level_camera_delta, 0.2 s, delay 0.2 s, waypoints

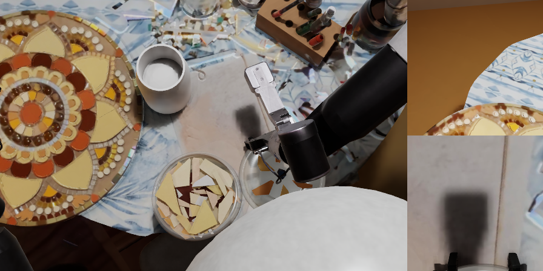R 126 1004 162, -10 96 25, 93 0 37, 52. L -403 841 209, -34 60 72, 90 -1 43, 69. Camera 1019, 0 99 16, 100 0 0

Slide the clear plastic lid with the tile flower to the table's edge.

R502501494499500500501 L500500500500500500501
